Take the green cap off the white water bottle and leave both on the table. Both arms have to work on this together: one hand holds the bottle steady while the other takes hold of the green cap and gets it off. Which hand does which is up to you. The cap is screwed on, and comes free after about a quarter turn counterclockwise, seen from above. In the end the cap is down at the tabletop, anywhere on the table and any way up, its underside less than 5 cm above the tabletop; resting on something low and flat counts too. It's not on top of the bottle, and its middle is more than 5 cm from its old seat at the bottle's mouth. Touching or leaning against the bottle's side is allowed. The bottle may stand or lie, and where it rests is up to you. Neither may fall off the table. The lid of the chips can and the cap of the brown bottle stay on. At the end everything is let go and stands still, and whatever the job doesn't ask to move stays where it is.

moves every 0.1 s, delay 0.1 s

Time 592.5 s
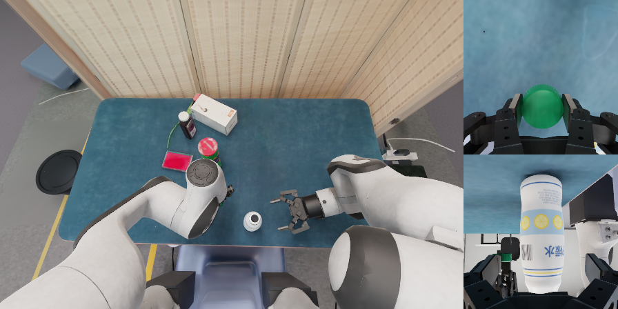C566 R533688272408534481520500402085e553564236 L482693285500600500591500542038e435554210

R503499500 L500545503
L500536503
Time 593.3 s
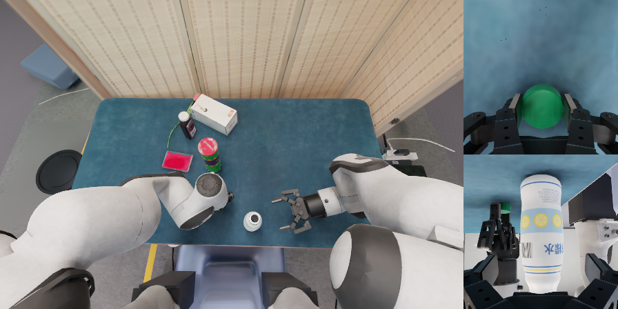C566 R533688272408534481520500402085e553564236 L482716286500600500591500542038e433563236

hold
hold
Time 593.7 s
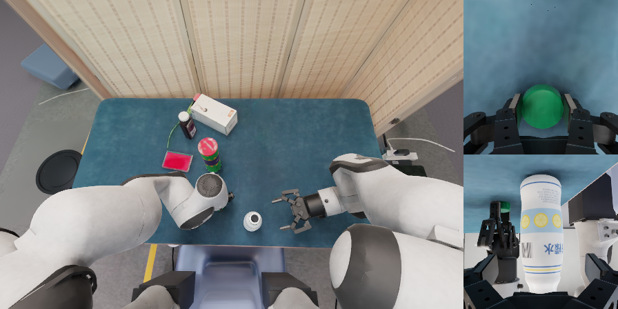C566 R533688272408534481520500402085e553564237 L482716286500600500591500542038e433563237

L500499501500500500534
L500500500500500500534
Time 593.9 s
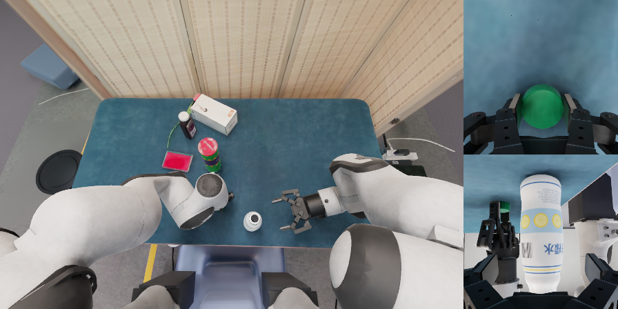C566 R533688272408534481520500402085e553564237 L482716286500600500591500542045e433563237

L500500500500500500527
L500493500500500500519
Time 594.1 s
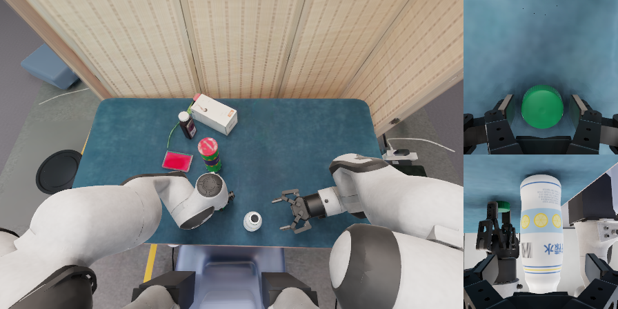C566 R533688272408534481520500402085e553564237 L482716286500600500591500542062e433563236

L500485500500500500510
L499463499
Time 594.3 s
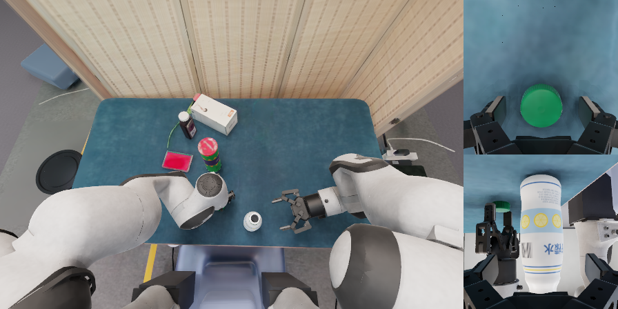C566 R533688272408534481520500402085e553564237 L482713286500600500591500543072e433562233

L499447498
L499445498
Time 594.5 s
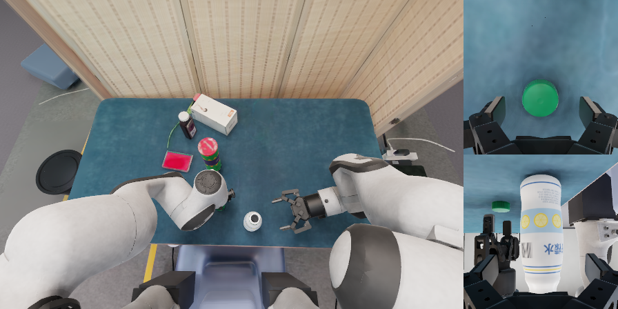C566 R533688272408534481520500402085e553564237 L482703287500600501590500543072e434558223

L500454497
L501473498
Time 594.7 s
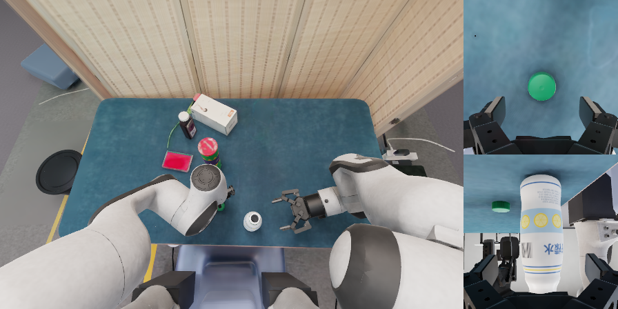C566 R533688272408534481520500402085e553564237 L482694286499600501591500543072e435555213

L499483500
L501494499
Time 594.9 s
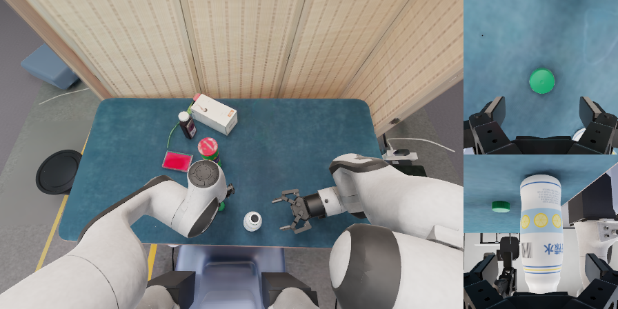C566 R533688272408534481520500402085e553564237 L482689286499600501591500542072e436554206

hold
hold
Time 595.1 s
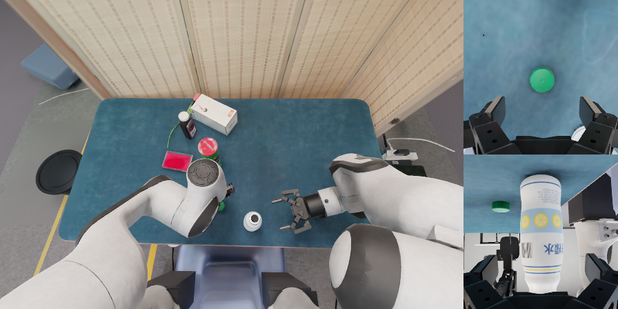C566 R533688272408534481520500402085e553564237 L482688286499600500591500542072e436554205

hold
hold
hold
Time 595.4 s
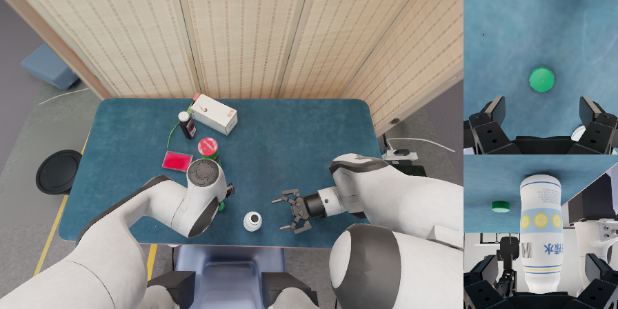C566 R533688272408534481520500402085e553564237 L482688286499600500591500542072e436554205

hold
hold
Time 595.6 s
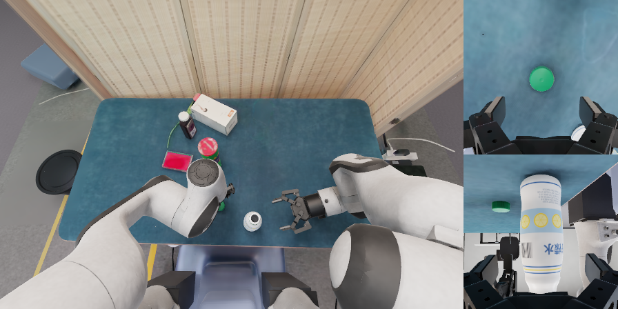C566 R533688272408534481520500402085e553564237 L482688286500600500591500542072e436554205

hold
hold
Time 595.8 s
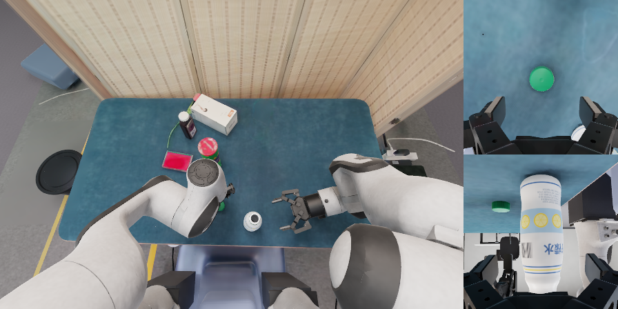C566 R533688272408534481520500402085e553564237 L482688286500600500591500542072e436554205

hold
hold
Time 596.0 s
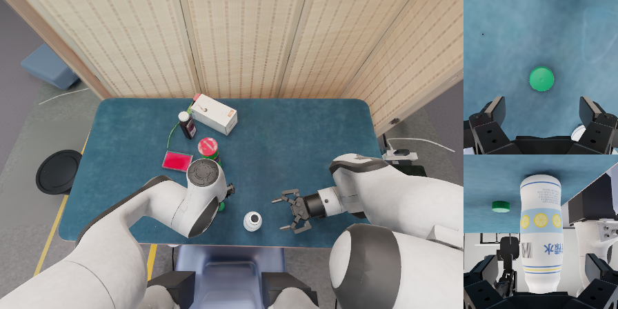C566 R533688272408534481520500402085e553564237 L482688286500600500591500542072e436554205

hold
hold
